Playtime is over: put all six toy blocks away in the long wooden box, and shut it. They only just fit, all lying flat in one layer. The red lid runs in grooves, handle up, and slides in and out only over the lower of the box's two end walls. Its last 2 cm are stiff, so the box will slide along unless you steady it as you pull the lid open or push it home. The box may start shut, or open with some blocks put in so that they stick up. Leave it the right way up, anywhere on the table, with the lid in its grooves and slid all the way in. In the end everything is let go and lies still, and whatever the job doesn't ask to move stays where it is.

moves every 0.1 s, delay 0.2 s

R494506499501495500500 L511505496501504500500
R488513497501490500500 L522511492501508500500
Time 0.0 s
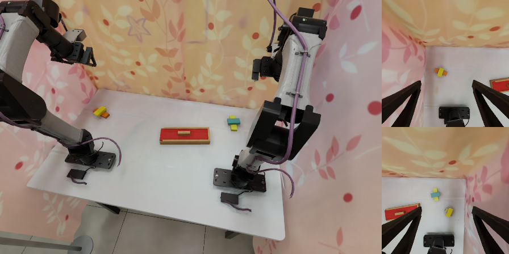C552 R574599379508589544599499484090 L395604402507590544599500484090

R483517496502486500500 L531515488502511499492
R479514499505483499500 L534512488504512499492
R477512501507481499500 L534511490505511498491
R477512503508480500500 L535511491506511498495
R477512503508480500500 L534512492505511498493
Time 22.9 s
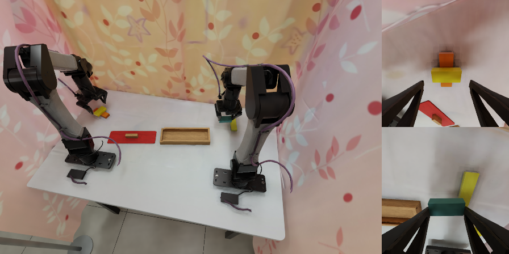C552 R544658383500600499600500507059 L389665400503600502547497588080

R464496482499506499490 L501508499
R464496482500506499490 L501508499
R464496483500506499490 L501508499
R466496483500506500490 L501508499
R478496489500506500490 L501507499
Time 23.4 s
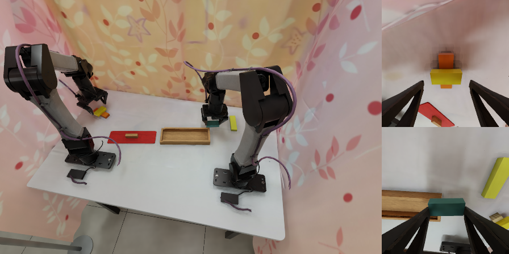C552 R527657375501600497600500506059 L389666400503600502547497588080

R481498490500506499490 L500506499
R482499491500505499490 L500506499
R483500492500504499490 L501506499
R485504494500504499490 L501507498
R489507496500504499490 L501506499
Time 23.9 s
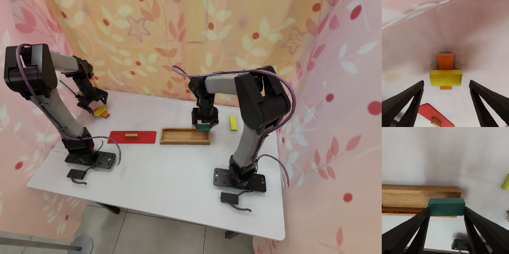C552 R518657370500600497600500504059 L389667400503600502547497588080

R491509497500504499490 L500504500
R494511497500503498490 L500502501
R497511499 L500502500
R498511500 L501502500
R499510503 L501503500
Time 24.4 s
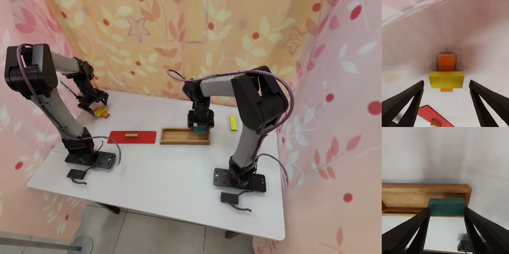C552 R515660368500600497600500500059 L389668400503600502547497588080

R499509505 L501503500
R499506504 L500502500
R500504503
R500502501
R500502501
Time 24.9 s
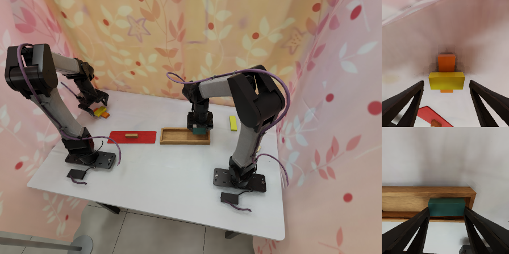C552 R514662369500600497600500500059 L389669400503600502547497588080

hold
hold
hold
hold
R500499502
R500498503
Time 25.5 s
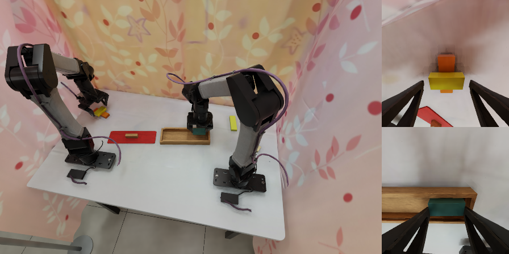C552 R514663369500600496600500500059 L389669400503600502547497588080

R499498503
R499502502
R498506501500500500490
R499508500
R499509500
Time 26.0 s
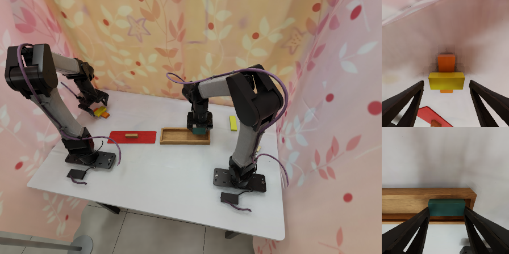C552 R514663369501600497600499499059 L389669400503600502547497588080

R499509500
R500510499
R500507501
R500505502
R501503502
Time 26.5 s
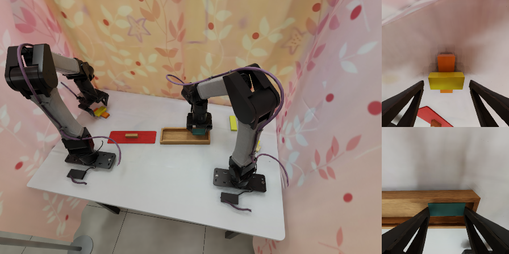C552 R514666370501600496600499499059 L389669400503600502547497588080

R500502502
hold
hold
R499501501500500501515 L500500500500500500467
R499501501500500501515 L500500500500500500467
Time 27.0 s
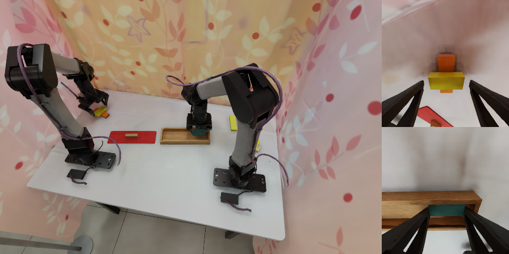C552 R514666370501600496600499499059 L389669400503600502547497588080

R499496501500500501512 L500500500500500500483
R500491500 L500500499500500500490
R502485500 L500500499500500500490
R504481499501500500500 L500500500500500500490
R509481498502500500500 L502488499500501500490
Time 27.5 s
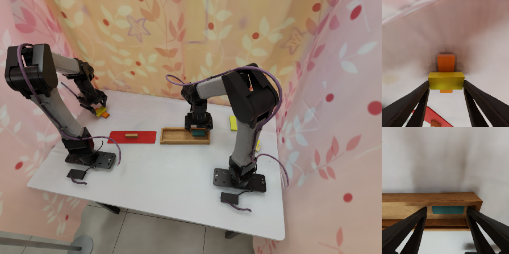C552 R513665371501600497600499499070 L389669400503600502547497588058

R513481498503499500500 L504476498500502500490
R518484500504499500500 L515472494500506500490
R521488500504499499500 L525469494502509500490
R523493497503499499496 L535475492502511500490
R522495497503498498500 L538482489501510499490
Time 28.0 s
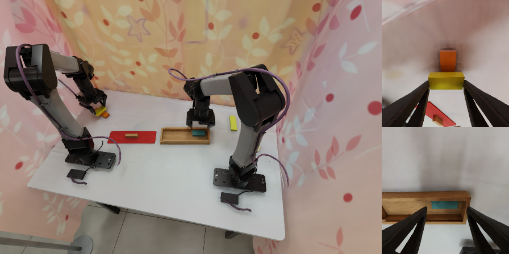C552 R517660373499600501600501497070 L392664398503600501551498586058

R522495497503498499495 L538489486500509499490
R521495499504498499500 L538493484500508500490
R521496499504498499500 L537494484500507500490
R520496500505498499500 L537493486501507500490
R520497501505498499495 L536493487501507500490
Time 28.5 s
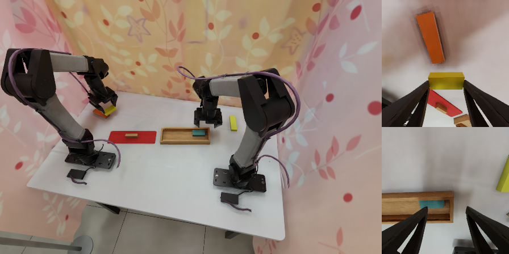C552 R524659373500600504600500496068 L406661394504600500565497576058

R520496501505498499505 L537493487501507500490
R519497502505497500504 L536494487501506500490
R519497502505497500500 L536494487501506499490
R518497501505497500500 L536494487501506499490
R518497501505497500500 L537494487501506499490
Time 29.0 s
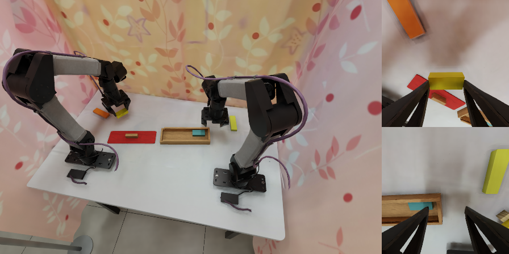C552 R531658374501600508600500496063 L422661389504600500575498566058

R518497501505497499505 L538494488501507499490
R518497502505498499500 L538493491501507499490
R518497502506497499505 L539493492501507499490
R518497502506497500500 L540493492501506499490
R518497502506497500505 L540494491500507499490
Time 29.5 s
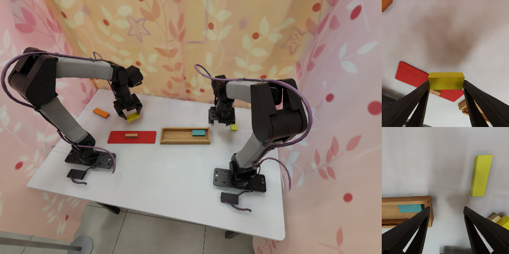C552 R538658375501599513600500495059 L436661383504600499584497554058

R517497502506497500500 L539494491500507500490
R516498502505497500500 L539494490500507500490
R515498502505497500500 L539494489500507500490
R514498503505497501505 L539493489501507499490
R513499502506497501500 L538494489500507499490
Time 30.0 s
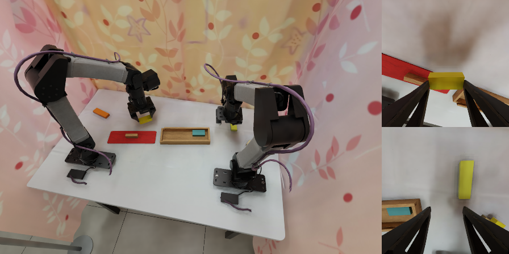C552 R547658376502598518600499495056 L453661378504600498591497540058

R512499502506497501500 L538494489500508500490
R510499502506497501500 L539494489500508500490
R508499503506497501500 L539494488500508500490
R507499503506497501500 L538494488500508500490
R506500503507497501500 L537494488500508500490
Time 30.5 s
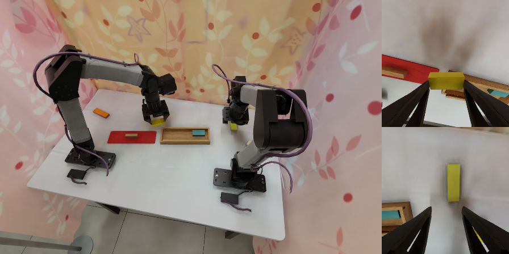C552 R553658377503597522600498494053 L469661373504600498596496528058

R505500503507497502500 L537494488500509500490
R504500503507497502500 L537495487500509501490
R503500503507497502500 L536496487500509501490
R500499503506497501500 L524496490500506501490
R499500503506497501500 L519498491500507501490
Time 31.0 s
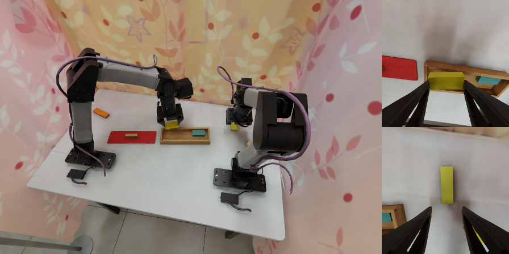C552 R557659377503596526600498494053 L483660369505600498599496516058

R498500503506497501500 L517498493499507501490
R498500503505498502500 L519499494500507501490
R498500502506498502500 L517502493500508501490
R498500503506498502500 L512504494500508501490
R498501502506498501500 L509504495500508501490
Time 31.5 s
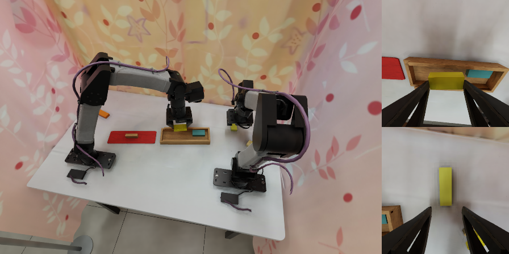C552 R557660378503595530600498495053 L492662367504600498600496507058

R498500503506498501500 L507504498500506500490
R497499503506499501500 L506504499500504500490
R498499503506499501500 L506504499500503499490
R497499503506499501500 L506505502
R497500502507499501500 L506505504
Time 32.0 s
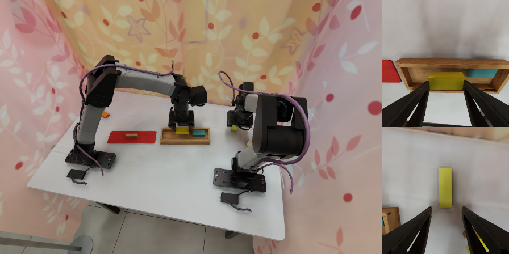C552 R558662378503595532600498495053 L493664366502600497600498502058

R498499502506499502500 L504503503
R497498503505499502500 L503502502
R498497504504499502500 L503500501
R497497503504499501500 L502500501
R497497502504499501500 L502500501
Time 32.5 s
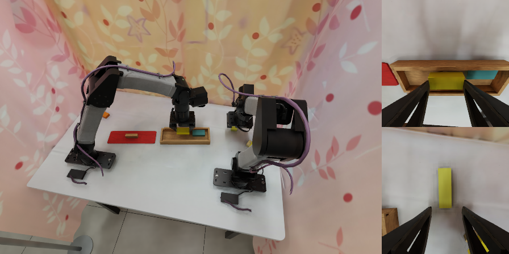C552 R558662377503594535600498495053 L494666366503600497600497500058

R497498501503499501500 L502500500
R498498501 L502500500
R498500501 L502500500
L502499501
L502499501
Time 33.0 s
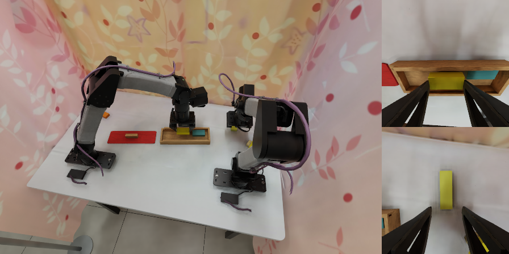C552 R557662378502592538600500496053 L494666366503600496600497500058

L502498501
L502498501
L502499501
L501499500
hold
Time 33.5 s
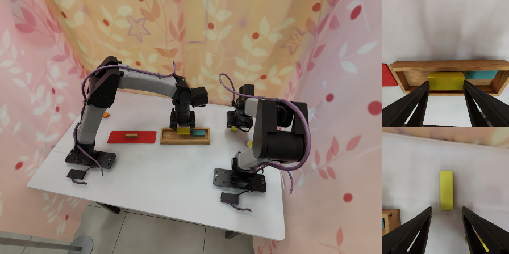C552 R557662378502592539600500496053 L494666366503600497600497499058

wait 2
R500505500 L500501498
R500509500 L501502496
R500512500 L501505498
R501514501 L500509500
R501512502 L500511500
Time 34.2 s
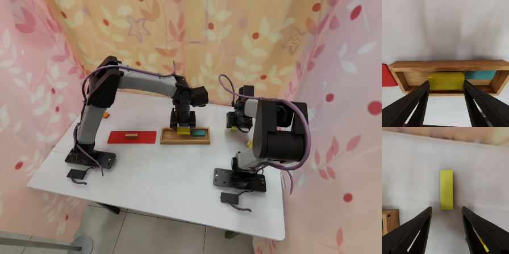C552 R557663378502592539600500496053 L495666366504600497600496499058

R501510503 L499512501
R500508503 L498510500
R501508503 L498508500
R501507502 L503506499
R501506502 L506504500
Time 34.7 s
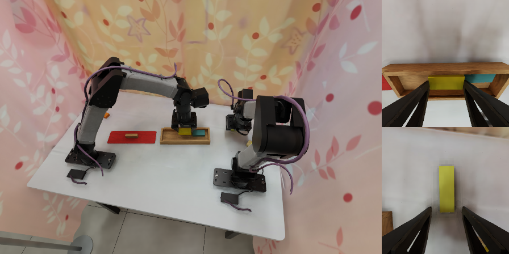C552 R557667378502592538600500496053 L496668367505600497600495499058

R500505502 L509502500
R500504501 L506499500
R500505500 L505499500
R501505500 L506499499
R501505500 L507499499
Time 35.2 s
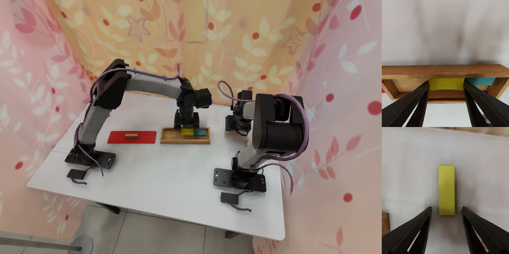C552 R557669378502592539600500496053 L499669367504600496600496499058

R500505500 L507499499
R500504500 L503499499
R500503500
R501503500
R500503500
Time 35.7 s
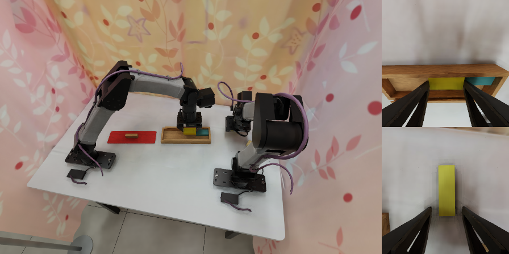C552 R557669378502592539600500496053 L502669368504600496600496499058

R500502500
hold
hold
hold
hold
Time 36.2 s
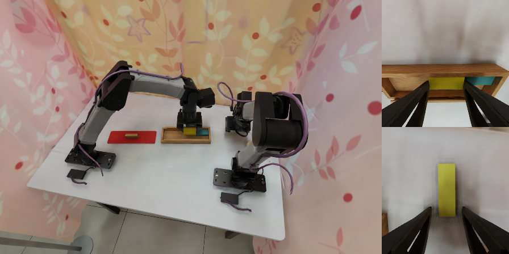C552 R557670378502592538600500496053 L502669367504600496600496500058

hold
hold
R501500500500500500490 L499500500501500501515
L499500500501500501515
R501499501500500500468 L497489501501499501510
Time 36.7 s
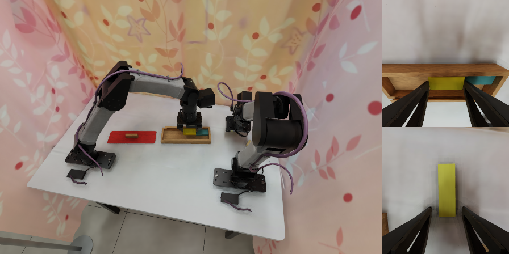C552 R557670378502592538600500496052 L502669367504600497600496500059

R500500500500500500472 L493479502501497501500
R500500500500500500484 L481477505502494500500
R500499501500500500490 L470478508503491500500
R500490501500498500490 L460479511504490499500
R500481500499497500490 L461481515506488497500
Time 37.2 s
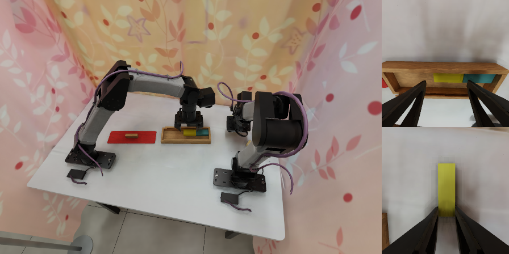C552 R557670378502592538600500496027 L497666367500600498600500503072

R498475500498491500490 L462486519507487496495
R497471500498486500490 L464489519507488496495
R494474496497481500490 L465491518507488496495
R491477492495479500490 L465492518507488496500
R486479489495478500490 L464492518507488496500
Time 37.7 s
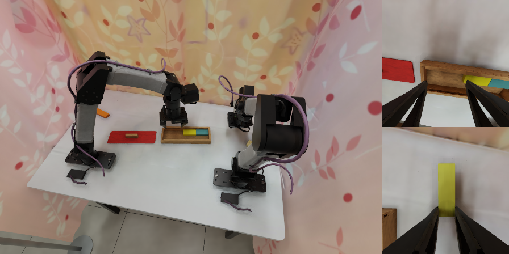C552 R557662380499593538600498506027 L481663370498600503599502516066

R484479489495477500490 L464492518507488497500
R480481488495477500490 L463492518507488497500
R478483487495477500490 L463493518507488497500
R474486487496477500490 L461493517507488498494
R474488486496477500490 L461493516507489498494
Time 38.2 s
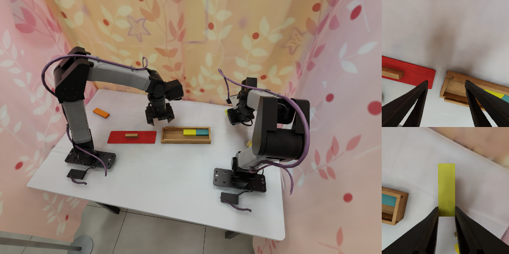C552 R554656378493594532596497529027 L467663374497600507596501529065

R474490487496478499490 L461494516507489499495
R474491488497478499490 L461495515507489499500
R474493488497479499490 L460495515507489500500
R475494488497479499490 L459495515507489500500
R475495488497479499490 L459495515507489500500
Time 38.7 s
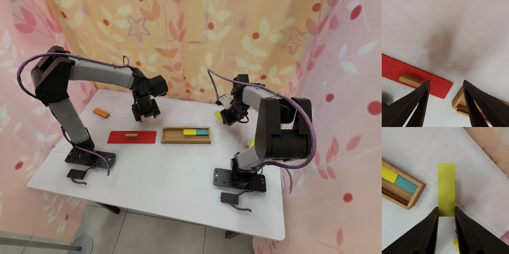C552 R545653375487596525582496557027 L451662379494599513590500544058

R475495489497479499490 L459496515506489500500
R476497489497479499490 L459496514506490501494
R476498488496479498490 L458497514506491501494
R476497488497480498490 L458497513506492502500
R476497488497480498490 L458497513506492502500
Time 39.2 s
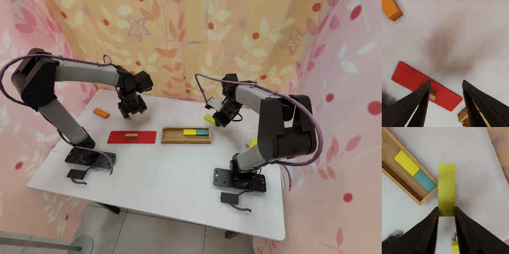C552 R536652373485597519564495577027 L435661384489598516581499559052

R478497489497480498490 L458497513506492502500
R479498489497480497490 L458497513506492503500
R479498489497480497490 L458497513506493503500
R479499488498480496490 L458497513506493503500
R480500488498480496490 L458497512506493503500
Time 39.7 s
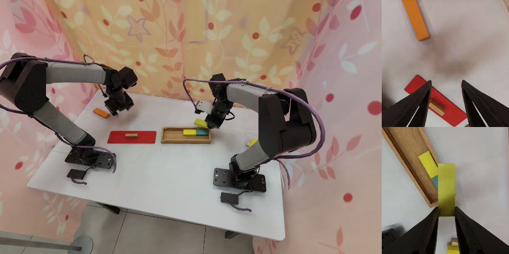C552 R527652370483598514544495590027 L421661388484597518572499569052

R481501488498480496490 L458498512506493504500
R489500492498486497490 L471498509505497503500
R491501493499487496490 L474499508504497503500
R492503493499487496490 L476500508504497503500
R492503493499487496490 L476500508505496503500
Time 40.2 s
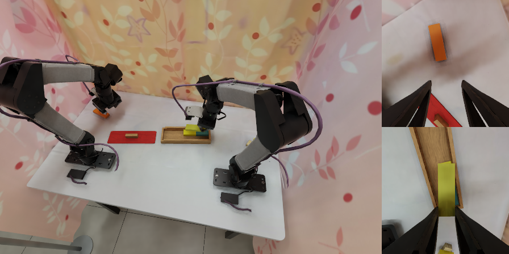C552 R519653368484598509520494598027 L406660392478596519563499577052

R494505495499489497490 L478502506505495503500
R497505497500491498490 L482503505504495503500
R498505498500492498490 L483503505504495503500
R499504498500494499490 L488502504503496502500
R501505496499496499490 L490505503503496503500
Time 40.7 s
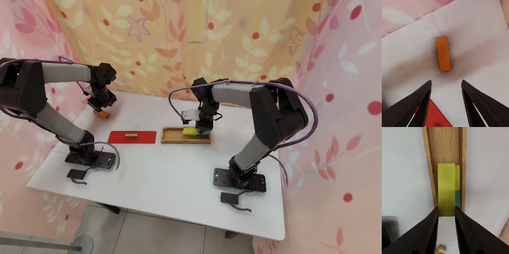C552 R516655367486599507507494600028 L400661394474595520558499582052

R501506495498498499490 L490507502503494503500
R502508494498498499490 L490509502503493503500
R503509491497499498490 L491509501504491503500
R503509489497499498490 L492509501504489504500
R503507490497499498490 L493507500504491503500
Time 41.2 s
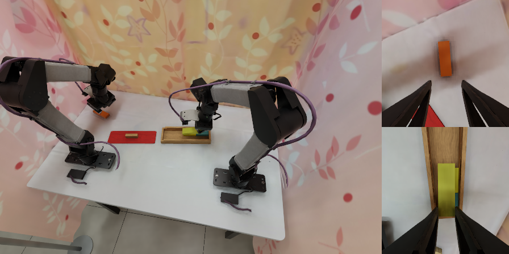C552 R515656368486599508503492600028 L397663395471594519554499584052

R503506491497500499490 L495504501503494503500
R503504492 L495502500503496502500
R503504492 L496501500503498501500
R503503492 L497501500
R503503492 L497501500
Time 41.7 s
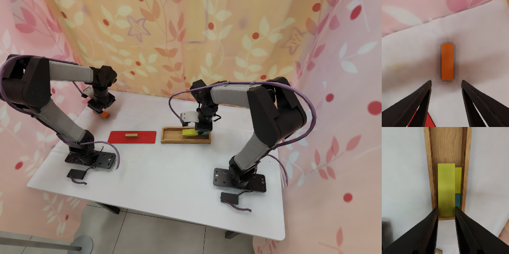C552 R515657367486599508503492600028 L396664395467593518546499589052

R503502493 L498500500
R502501494 L498498501
R501500496 L499498501
R500500497
hold
